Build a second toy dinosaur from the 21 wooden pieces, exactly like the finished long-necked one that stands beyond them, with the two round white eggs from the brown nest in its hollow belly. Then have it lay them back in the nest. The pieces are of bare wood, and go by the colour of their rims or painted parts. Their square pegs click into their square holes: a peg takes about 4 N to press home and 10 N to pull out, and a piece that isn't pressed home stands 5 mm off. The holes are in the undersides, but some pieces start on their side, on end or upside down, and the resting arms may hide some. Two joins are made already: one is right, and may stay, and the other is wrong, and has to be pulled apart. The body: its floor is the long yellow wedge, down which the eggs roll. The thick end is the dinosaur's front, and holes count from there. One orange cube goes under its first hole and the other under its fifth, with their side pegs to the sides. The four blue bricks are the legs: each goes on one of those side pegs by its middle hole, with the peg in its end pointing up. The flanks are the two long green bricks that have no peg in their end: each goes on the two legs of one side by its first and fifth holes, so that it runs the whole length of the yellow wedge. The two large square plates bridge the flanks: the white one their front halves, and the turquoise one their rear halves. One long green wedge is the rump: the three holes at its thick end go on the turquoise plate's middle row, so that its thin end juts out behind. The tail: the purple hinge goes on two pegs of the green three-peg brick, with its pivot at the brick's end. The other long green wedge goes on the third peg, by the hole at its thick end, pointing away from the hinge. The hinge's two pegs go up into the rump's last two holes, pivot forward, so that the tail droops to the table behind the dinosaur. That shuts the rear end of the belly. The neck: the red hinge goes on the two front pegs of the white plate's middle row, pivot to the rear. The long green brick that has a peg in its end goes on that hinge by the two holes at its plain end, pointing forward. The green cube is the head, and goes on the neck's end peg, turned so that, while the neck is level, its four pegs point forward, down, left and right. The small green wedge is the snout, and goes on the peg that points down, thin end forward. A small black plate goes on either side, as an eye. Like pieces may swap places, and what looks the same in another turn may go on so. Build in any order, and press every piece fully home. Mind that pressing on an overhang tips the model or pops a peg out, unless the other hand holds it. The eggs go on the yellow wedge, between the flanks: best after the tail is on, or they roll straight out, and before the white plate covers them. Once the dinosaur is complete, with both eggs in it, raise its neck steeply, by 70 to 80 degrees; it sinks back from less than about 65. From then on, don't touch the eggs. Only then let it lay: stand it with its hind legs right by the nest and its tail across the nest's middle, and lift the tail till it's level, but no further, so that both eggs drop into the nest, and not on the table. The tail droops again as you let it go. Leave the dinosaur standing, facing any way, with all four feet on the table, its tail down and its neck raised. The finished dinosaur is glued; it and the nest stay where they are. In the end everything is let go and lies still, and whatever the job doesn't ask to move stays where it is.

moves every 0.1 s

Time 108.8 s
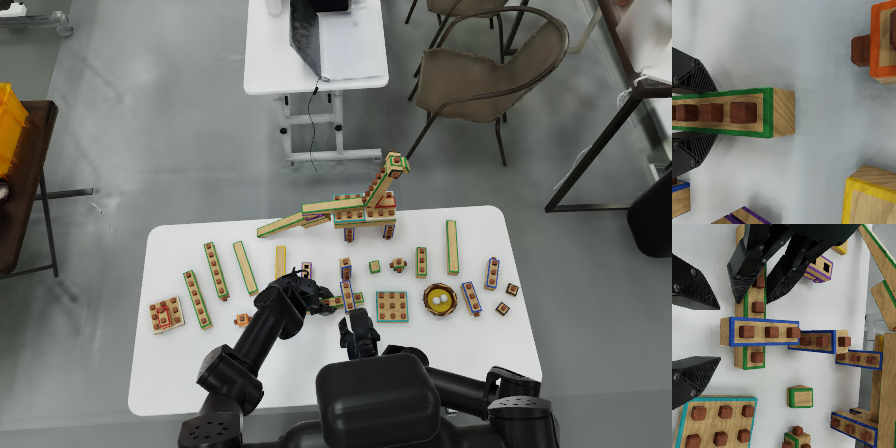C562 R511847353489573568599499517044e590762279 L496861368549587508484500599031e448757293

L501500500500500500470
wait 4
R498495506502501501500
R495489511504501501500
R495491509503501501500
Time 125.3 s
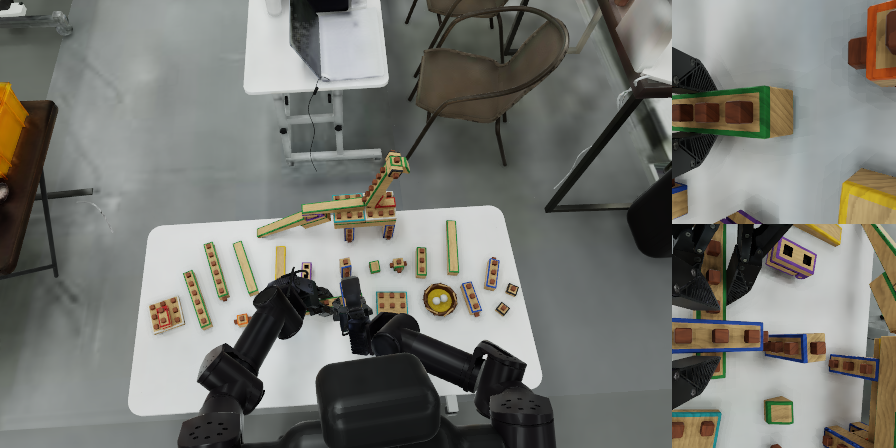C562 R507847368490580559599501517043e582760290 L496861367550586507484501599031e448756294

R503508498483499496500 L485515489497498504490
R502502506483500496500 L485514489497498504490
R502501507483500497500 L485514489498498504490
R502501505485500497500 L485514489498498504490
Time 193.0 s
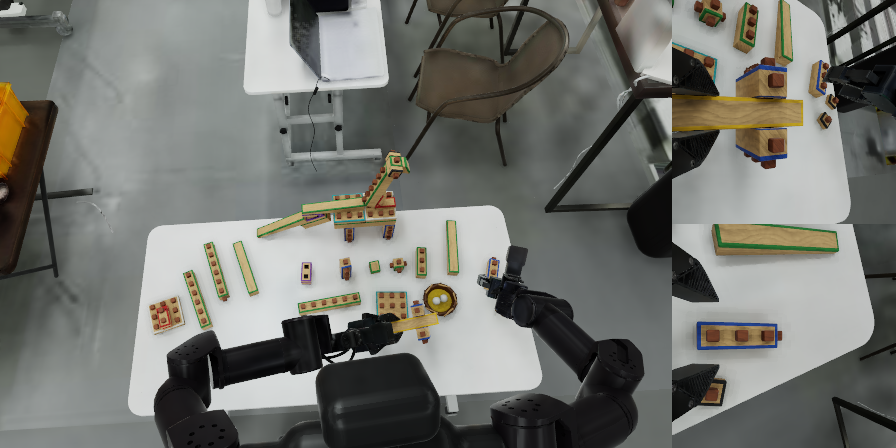C562 R618847381514586549596500473057e624735285 L542831342570566529519522404031e427750294

R499502498 L497492509482496495490
R500502498 L497492510482495495490e501500500
L498492508482495495490e503501500
L499493506482495494490
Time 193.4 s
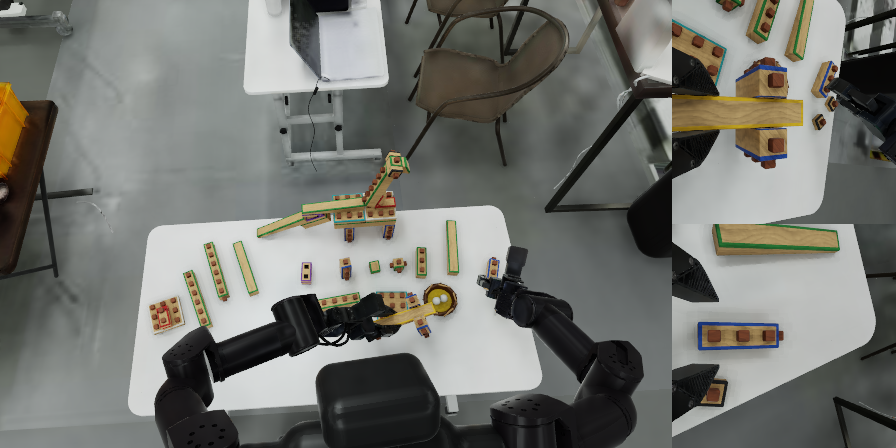C562 R618847380514586548596500472057e624736285 L541828346573566516526495404031e427749295

L500493506482496494490
L499494507481496495490
L499492508481496495490
L500491509482496495490
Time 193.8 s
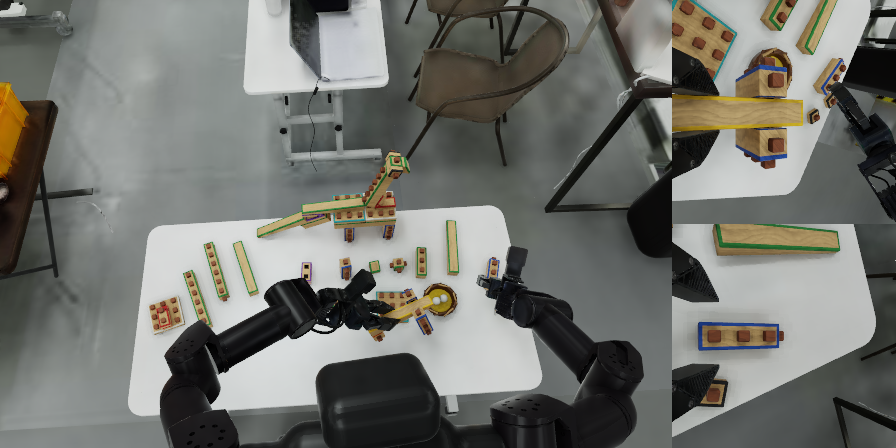C562 R618847380513586548596500473057e624736285 L540826347578563503530467410031e430749297

L500494506490497497490
L501494504491498497490
L501494502487498496490
L500494505489497496490
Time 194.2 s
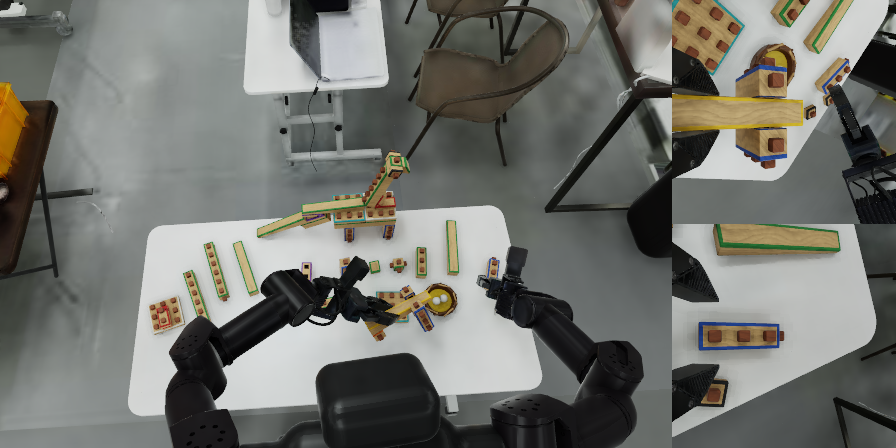C562 R618847380513586548596500473057e624736285 L539825349580560496531453417031e432748299

L500494506489497496490
L500494503486497496490
L501494505488497497490
L502495504494499498490
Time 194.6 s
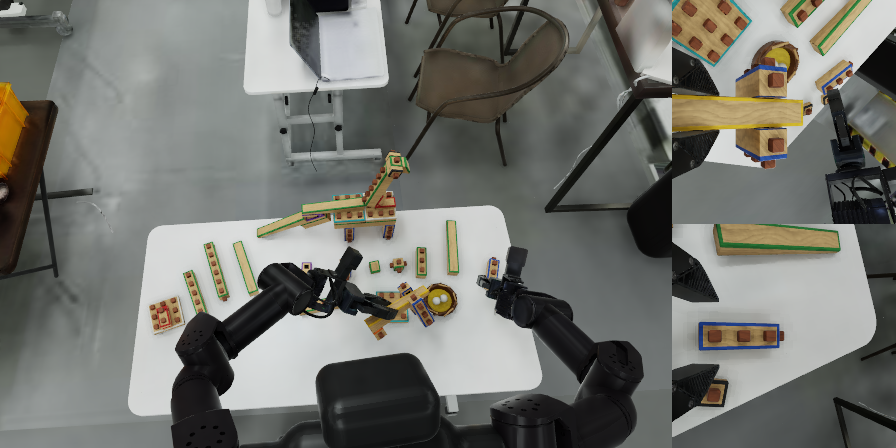C562 R618847380513586548596500473057e624736285 L539823351583555490532439428031e436747302

L502497500
L502498499
L501498498
L501498498
L502498498
L501499498
L501499498
L501499498
L501499498
L501499498
L501499499
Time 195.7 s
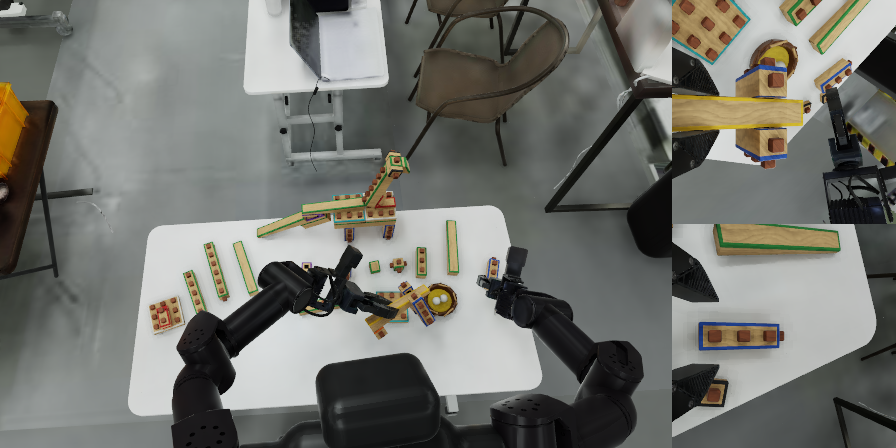C562 R618847380513586548596500473057e623736285 L539822351584554490531438428031e436747302

hold
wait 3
R502510505
R504519509
R503520510
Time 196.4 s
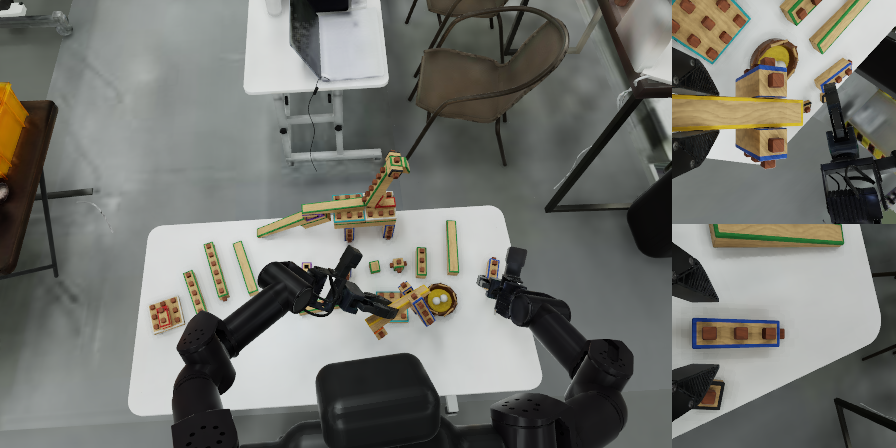C562 R619851382513587548596500473057e621739287 L539822351584554490531438428031e436747302

R502515509
R502510508
R501508506
R500507506
